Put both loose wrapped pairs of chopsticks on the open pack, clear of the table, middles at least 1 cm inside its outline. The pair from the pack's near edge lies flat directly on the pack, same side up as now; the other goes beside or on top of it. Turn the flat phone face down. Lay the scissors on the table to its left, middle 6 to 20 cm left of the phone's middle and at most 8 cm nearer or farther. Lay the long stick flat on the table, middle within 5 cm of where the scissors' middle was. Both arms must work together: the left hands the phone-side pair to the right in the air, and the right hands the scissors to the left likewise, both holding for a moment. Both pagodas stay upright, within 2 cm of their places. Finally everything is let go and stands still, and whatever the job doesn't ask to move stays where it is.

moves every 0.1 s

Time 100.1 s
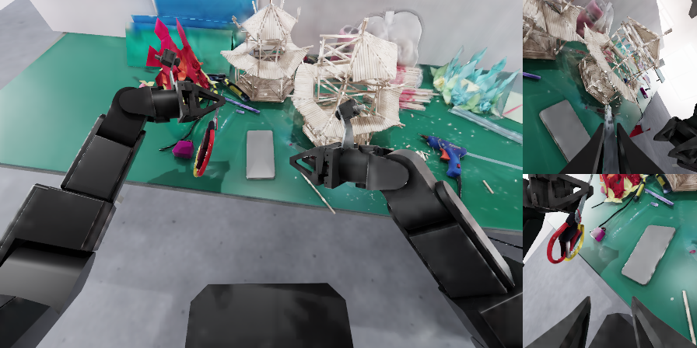C560 R521598313430556544571547553040e604596237 L480593351588530537546425452012e413588260

R537523491497498464500 L495521519498494525490
R530524491497498465483 L497522518498494525490
R527526490497498465483e509488521 L498522518498494525490
R520534489496498469492 L501523516498495524490
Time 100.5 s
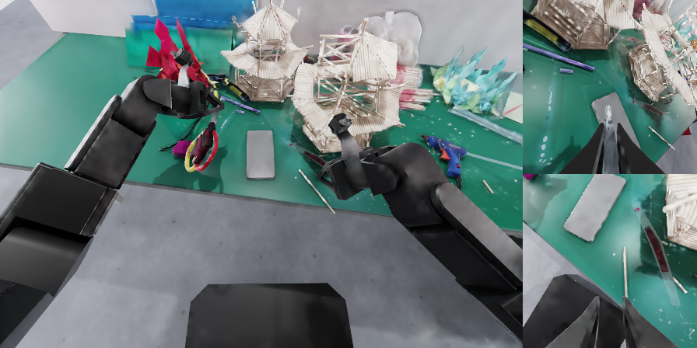C560 R534608311465584541585511551022e611590244 L476604358568559543573444462012e412584266

R515538491496498472500 L503525516497495524490
R512543496496499481500 L504529515496494525490e522496524
R504542502497499492500e499498507 L509532514496494524490e529498525
R503537504497500496500e499499506 L511533511495494521490
